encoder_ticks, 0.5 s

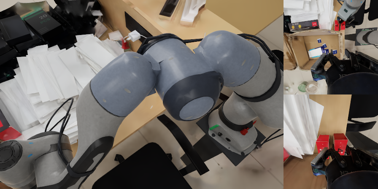R joints 59 52 17 -81 -13 145 -11, 237 300 42, 0 25 -97, -100 3 1, 47. L joints -28 -45 28 -144 16 102 -98, 340 477 345, 0 -9 -100, -100 5 0, 55. Camera -7 18 810, 38 -29 -88, -59 -80 1
2714,2638,2236,1128,1898,3699,1926,47,1732,1532,2368,411,2225,3212,938,55

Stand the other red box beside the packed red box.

2699,2563,2251,1097,1911,3654,1922,46,1732,1532,2368,411,2225,3212,938,55
